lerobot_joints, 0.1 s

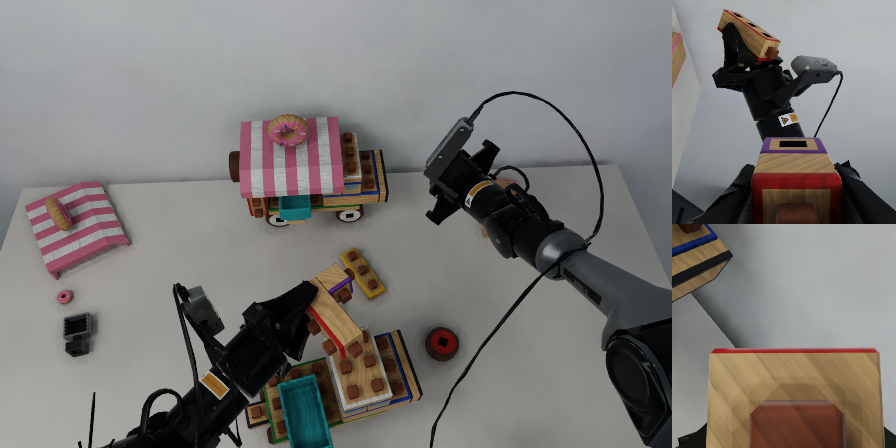R joints 12 108 -69 -14 -6 -31, 526 -182 154, 84 20 -51, 51 -62 60, 31. L joints -47 78 -21 -7 -54 -96, 268 36 232, 74 -67 -1, 12 11 99, 31. Camera 14 15 800, 54 -3 -84, -5 -100 0
{"right_j1.pos": 12.0, "right_j2.pos": 107.9, "right_j3.pos": -68.5, "right_j4.pos": -14.0, "right_j5.pos": -5.8, "right_j6.pos": -31.0, "right_grip.pos": 31, "left_j1.pos": -47.2, "left_j2.pos": 78.4, "left_j3.pos": -21.1, "left_j4.pos": -7.3, "left_j5.pos": -53.8, "left_j6.pos": -95.9, "left_grip.pos": 31}

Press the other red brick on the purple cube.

{"right_j1.pos": 11.3, "right_j2.pos": 105.5, "right_j3.pos": -66.0, "right_j4.pos": -18.1, "right_j5.pos": -13.7, "right_j6.pos": -32.5, "right_grip.pos": 0, "left_j1.pos": -47.2, "left_j2.pos": 78.4, "left_j3.pos": -21.1, "left_j4.pos": -7.3, "left_j5.pos": -53.8, "left_j6.pos": -95.9, "left_grip.pos": 0}
